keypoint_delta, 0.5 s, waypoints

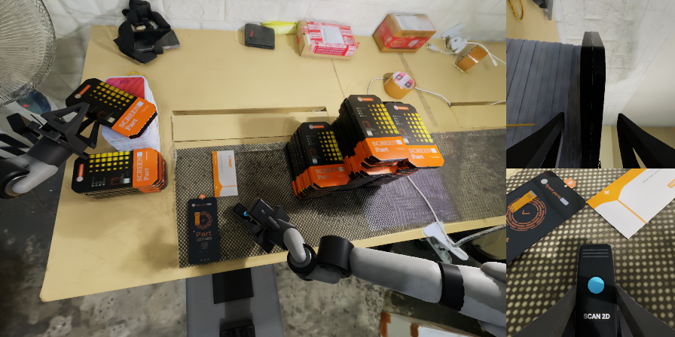R 68 562 76, -60 67 43, 58 0 82, 30. L -315 444 285, 42 0 91, 0 -100 0, 44. Camera 583, 13 93 35, 99 -14 0

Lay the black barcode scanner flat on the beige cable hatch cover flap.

R442448571502498510496498499 L489502475500496501500505501
